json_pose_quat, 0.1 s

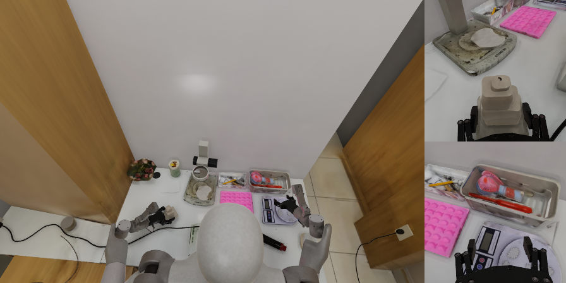R 447 -301 161, 74 32 -59, 38 -92 -2, 71. L 350 308 56, 56 -69 -46, -78 -63 0, 66. Camera -102 51 1223, 66 4 -75, 9 -100 2
{"right": {"position": [0.447, -0.301, 0.161], "rotation": [0.097, -0.875, -0.170, -0.444], "gripper": 0.071}, "left": {"position": [0.350, 0.308, 0.056], "rotation": [0.224, 0.770, -0.367, 0.471], "gripper": 0.066}}

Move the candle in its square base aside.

{"right": {"position": [0.414, -0.294, 0.148], "rotation": [0.116, -0.870, -0.240, -0.415]}, "left": {"position": [0.313, 0.322, 0.068], "rotation": [0.222, 0.772, -0.366, 0.470], "gripper": 0.051}}
